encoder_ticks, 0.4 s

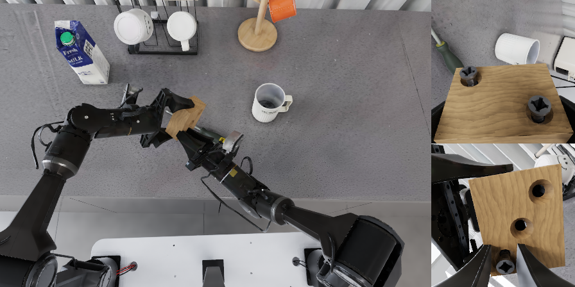R joints 52 100 -41 6 -57 45, 306 53 155, 70 71 7, 52 -44 -73, 22. L joints -12 89 -71 -57 56 -20, 342 72 175, 29 -77 -57, 41 -43 80, 88. Camera 66 1 789, 33 -2 -94, -3 -100 1
2635,3181,1586,2120,1402,2561,22,1914,3065,1245,1395,2683,1817,88

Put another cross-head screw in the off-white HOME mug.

2638,3186,1576,2117,1390,2559,9,1912,3065,1246,1395,2686,1815,47
